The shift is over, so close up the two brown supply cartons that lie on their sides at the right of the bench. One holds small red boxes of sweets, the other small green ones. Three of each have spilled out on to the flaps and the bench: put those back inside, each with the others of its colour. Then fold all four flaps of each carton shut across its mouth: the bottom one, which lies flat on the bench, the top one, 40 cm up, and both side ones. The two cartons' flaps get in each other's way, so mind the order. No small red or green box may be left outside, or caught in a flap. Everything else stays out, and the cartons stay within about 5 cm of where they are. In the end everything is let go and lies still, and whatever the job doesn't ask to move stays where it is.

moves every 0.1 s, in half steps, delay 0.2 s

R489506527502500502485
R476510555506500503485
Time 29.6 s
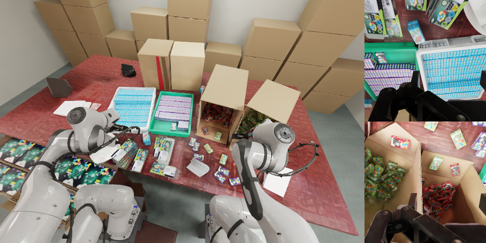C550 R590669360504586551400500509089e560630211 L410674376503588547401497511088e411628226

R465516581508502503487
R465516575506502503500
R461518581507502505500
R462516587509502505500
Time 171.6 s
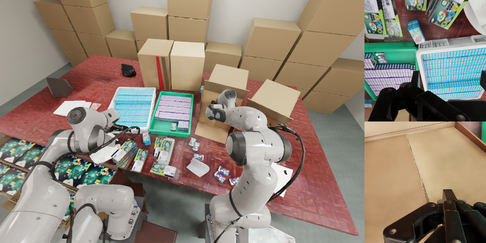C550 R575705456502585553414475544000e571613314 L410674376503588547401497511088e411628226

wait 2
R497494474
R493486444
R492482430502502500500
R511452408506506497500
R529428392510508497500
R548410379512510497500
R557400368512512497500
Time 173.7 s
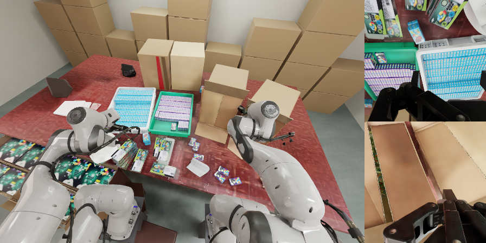C550 R602660398517575564423469556000e563607244 L410674376503588547401497511088e411628226

R608408409511530487500
R611406414509532487500
R614408458507528489500
R617408502503524490500
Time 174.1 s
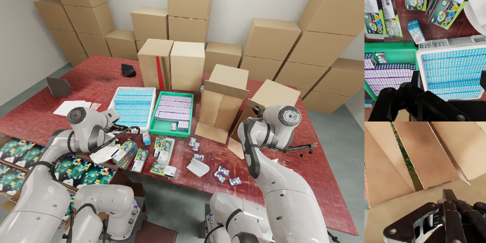C550 R616647384527570567430467563000e556612233 L410674376503588547401497511088e411628226

R608430548499516490500
R602456579495512493500
R593480592491508493500
R590504596493506491500
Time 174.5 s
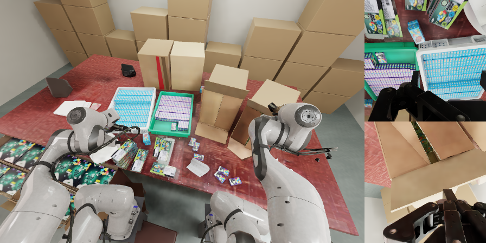C550 R629635381535566567435465568000e554612234 L410674376503588547401497511088e411628226

R588520596495504491500
R578524581497504490500
R559538557497502490500
R541546537497502490500
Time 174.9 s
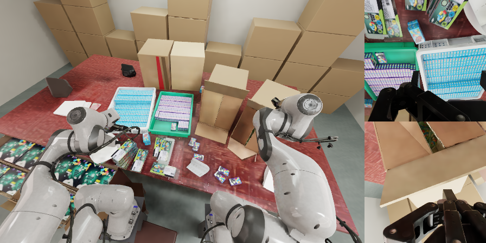C550 R638638391536567565437467570000e559606246 L410674376503588547401497511088e411628226

R515554508495500493500
R494560483493500495500
R491548477493500495500
R482566466490500497500
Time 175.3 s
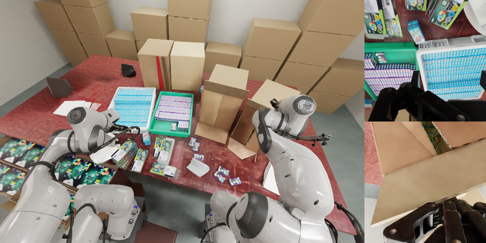C550 R642645395536568564437468571000e562604252 L410674376503588547401497511088e411628226

R477578458488500499500
R475584457486502502500
R479598460484502502500
R484604468484502502500
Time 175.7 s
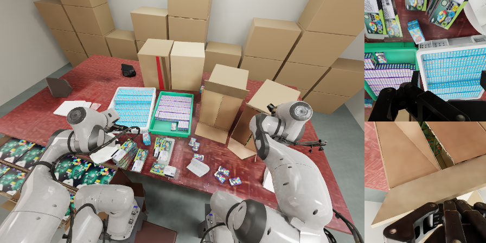C550 R638651390535570563437468571000e560606248 L410674376503588547401497511088e411628226

R489600473486502502500
R496568482492502499500
R507564493492502497500
R517568504492504497500
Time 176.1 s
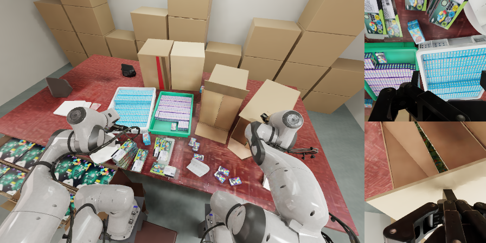C550 R633667385531576557438471572000e559606246 L410674376503588547401497511088e411628226

R523580511492504497500
R526566517494504497500
R536568530492502497500
R545566543490502497500
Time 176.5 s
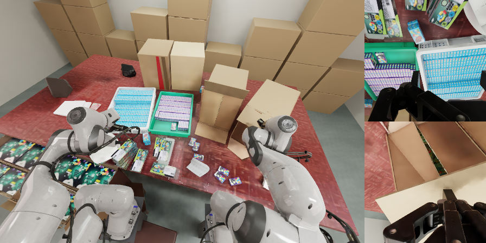C550 R632678384529579554438472574000e560605248 L410674376503588547401497511088e411628226

R553568552490502499500
R552554550492502497500
R555544556494502497500
R553532558495500495500
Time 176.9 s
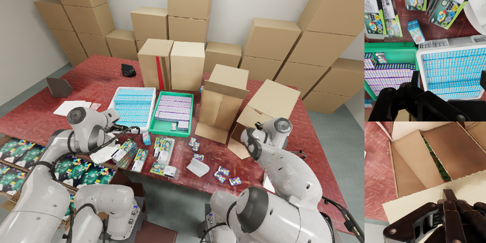C550 R635688386528582550439475575000e564603256 L410674376503588547401497511088e411628226

R551524558
R549518555
R544516549
R537512544
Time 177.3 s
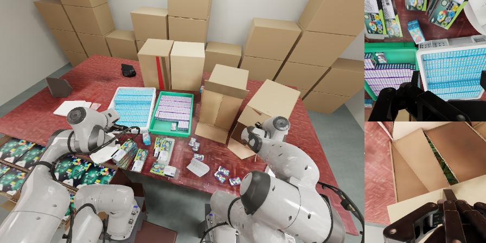C550 R639694390528583548440476576000e568602265 L410674376503588547401497511088e411628226

R533506540
R531500541
R531496541
R531494541
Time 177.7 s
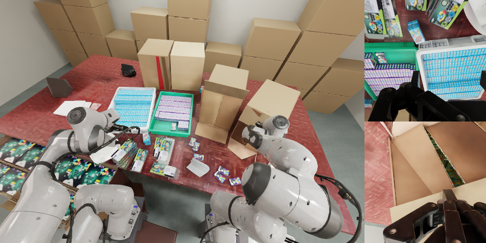C550 R642697394529583547440477577000e570601271 L410674376503588547401497511088e411628226

R529494539
R524494535
R522496530
R517494528
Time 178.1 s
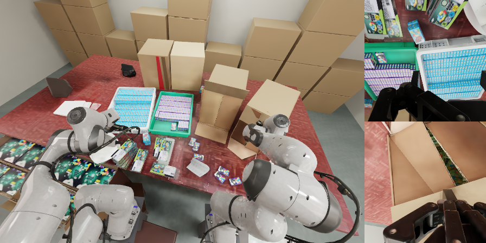C550 R644697395529583547440477577000e572601273 L410674376503588547401497511088e411628226

R517494526
R515494524
R515494524
R515496522
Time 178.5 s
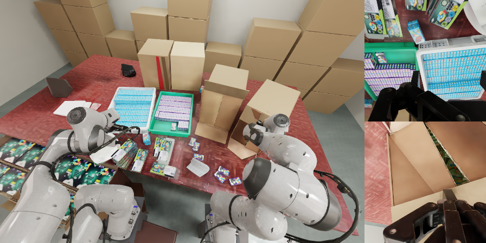C550 R645697396529583547440477577000e572602275 L410674376503588547401497511088e411628226

R510498517
R505500509
hold
hold
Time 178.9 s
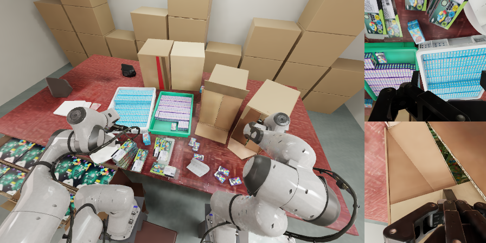C550 R647696399530583548439478576000e573602277 L410674376503588547401497511088e411628226

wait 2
R474490485
R448482472502498502500
R435478463
R406452471506494501500
R383430484508490503500
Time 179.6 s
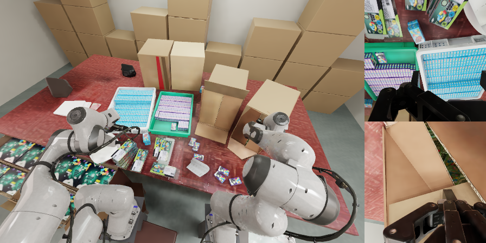C550 R645695400529582549438478575000e572602276 L410674376503588547401497511088e411628226

R367412496510486503500
R357406499509484505500
R359406499509484505500
R361410500509486505500
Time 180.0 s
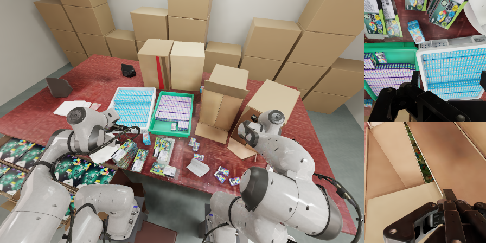C550 R631685403526579555433474569000e568602268 L410674376503588547401497511088e411628226

R368410504509486505500
R372412511509486505500
R378410521507486507500
R385408530507486507500
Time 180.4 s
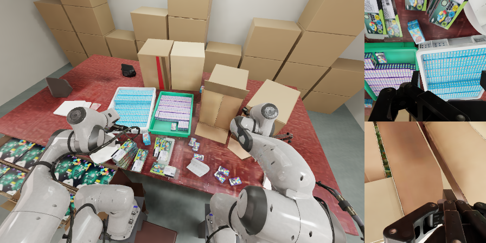C550 R611670407520575563426469560000e565603258 L410674376503588547401497511088e411628226

R390406541507488507500
R395406551507488505500
R400406560505488505500
R406408570505488507500
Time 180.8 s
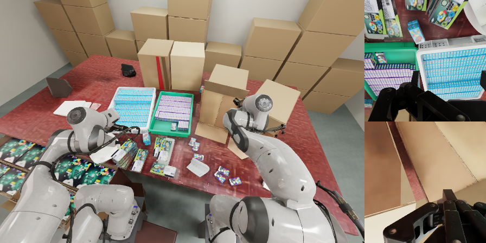C550 R593655414512570570421464550000e564603255 L410674376503588547401497511088e411628226

R422410586503490506500
R435412598503492506500
R470434602
R498454603496500502500
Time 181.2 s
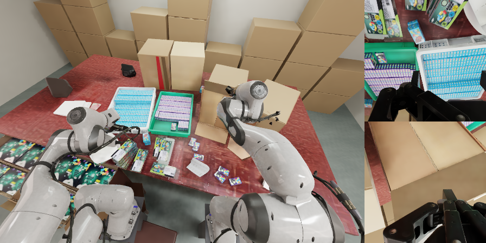C550 R580641422506567574418460542000e565603258 L410674376503588547401497511088e411628226

R522470600494504501500
R523484578494504499500
R533502575494506497500
R539518574494506497500
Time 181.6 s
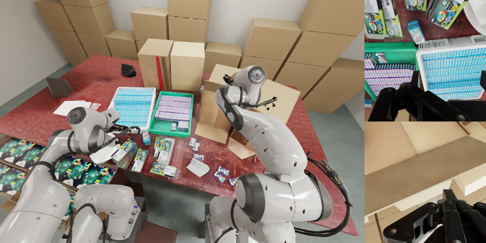C550 R576631438503565576418459538000e566601272 L410674376503588547401497511088e411628226

R542524568493506495500
R540544562493506495500
R537560554495504495500
R526574529496504496500
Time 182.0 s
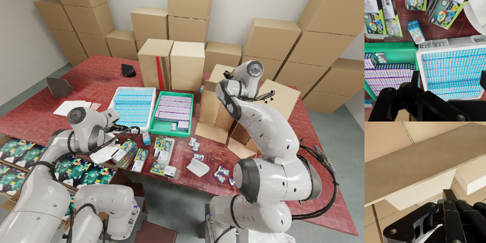C550 R579632448504565575418459540000e568602283 L410674376503588547401497511088e411628226

R517580504
R502574468494502499500
R490566433492502499500
R484556417490502499500
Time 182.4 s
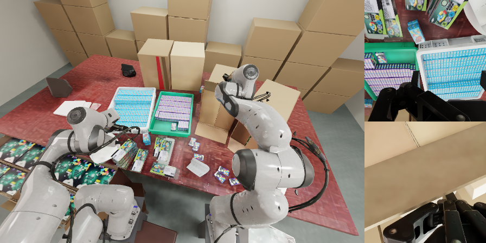C550 R582643455505567574418460541000e569603290 L410674376503588547401497511088e411628226

R479558406488502499500
R476564400488502501500
R476570400488502501500
R479582410488502503500
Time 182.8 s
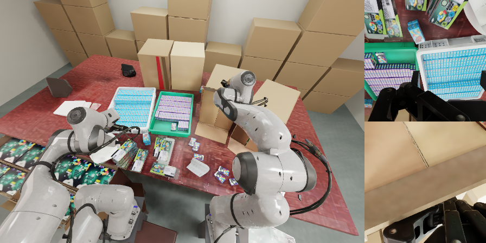C550 R579651449504570572418462542000e568603287 L410674376503588547401497511088e411628226

R483592421486504504500
R486600431486504504500
R489580445488504503500
R496582462490504503500
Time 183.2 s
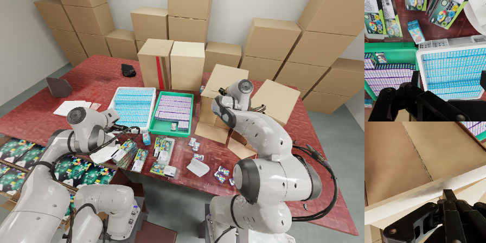C550 R577662440503574568417464543000e567602282 L410674376503588547401497511088e411628226

R499584476490504503500
R503596488488504501500
R503582492490504501500
R509582511488504501500
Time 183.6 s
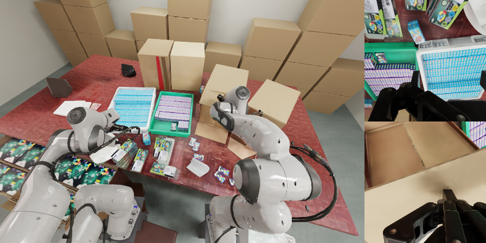C550 R576673437503577564417466545000e567602283 L410674376503588547401497511088e411628226

R515580526488504499500
R521580538486504500500
R523564538490506499500
R527552545492506499500
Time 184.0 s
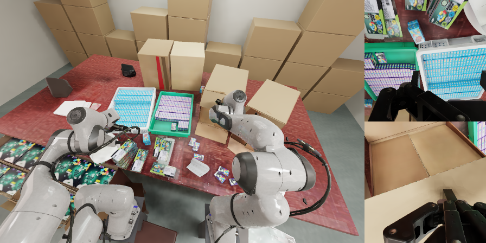C550 R576685438502580560418468547000e568603289 L410674376503588547401497511088e411628226

R529540545496506496500
R529530543498504496500
R527524537
R524520529
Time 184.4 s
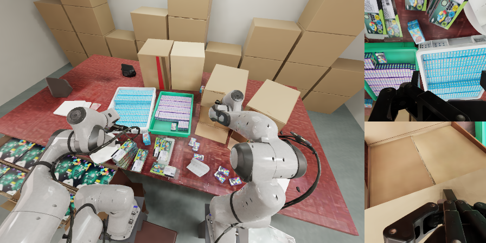C550 R578692444503582557418469548000e569605298 L410674376503588547401497511088e411628226

R521516524
R520510520
R520506518
R520502516
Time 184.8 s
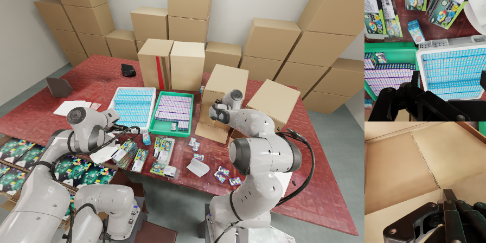C550 R580696449503582557418470549000e570608304 L410674376503588547401497511088e411628226

R520502516
R520502514
R517502508
R516502502
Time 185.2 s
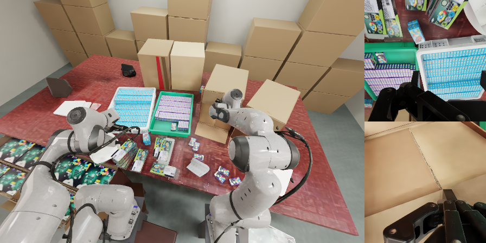C550 R581696452503582557418469549000e571609306 L410674376503588547401497511088e411628226

R514500498
R514500498
R514500498
R514500498
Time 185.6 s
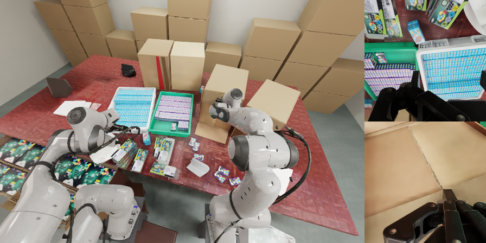C550 R581696453503582557418469549000e571609307 L410674376503588547401497511088e411628226

R514500498
R514500498
R512500499
R510500499
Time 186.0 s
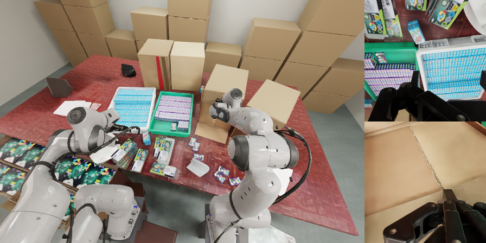C550 R582696453504582557418471548000e571609307 L410674376503588547401497511088e411628226

R508500499
R508500499
R508500499
R506500499
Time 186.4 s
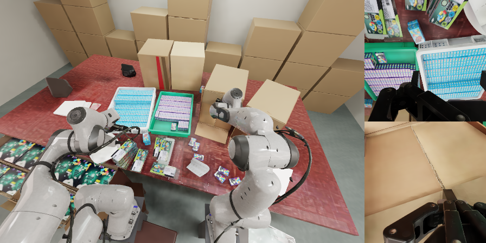C550 R582697453504583556418471549000e571609307 L410674376503588547401497511088e411628226

R506498501
R506498501
R506498501
R506498501
R504498502
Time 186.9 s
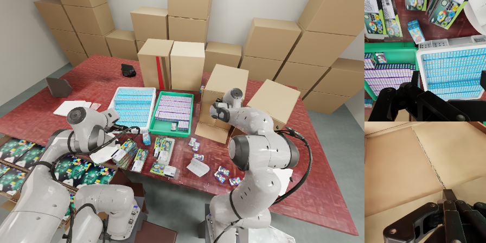C550 R583697453504583556418471549000e571609307 L410674376503588547401497511088e411628226

R504498502
R504498502
R504498502
R504498502
R504498502
R493508475
R484518448
R478522434
R467542421490496499500
R457556412482492500500
R453566411474488499500
R453576413470486500500
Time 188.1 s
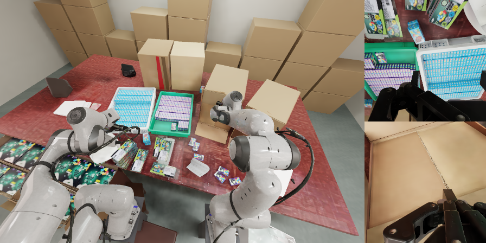C550 R583700449505583555418472551000e571609306 L410674376503588547401497511088e411628226

R454580417468482498500
R456584421468482498500
R460564438476484499500
R461568444476484499500
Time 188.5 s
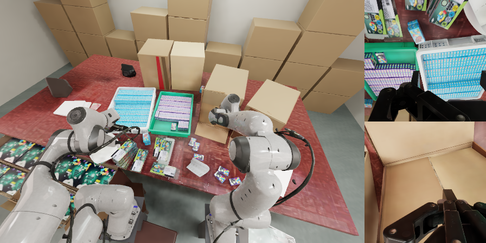C550 R580712439504591542416480551000e571609306 L410674376503588547401497511088e411628226

R459574444474482499500
R458586438470480500500
R460568452476484499500
R462570454478486501500
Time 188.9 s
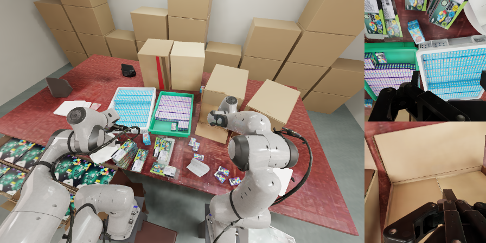C550 R578722432503595530414487548000e571610308 L410674376503588547401497511088e411628226

R460572454478486501500
R460582452478486501500
R463564462482488500500
R463570462484490500500
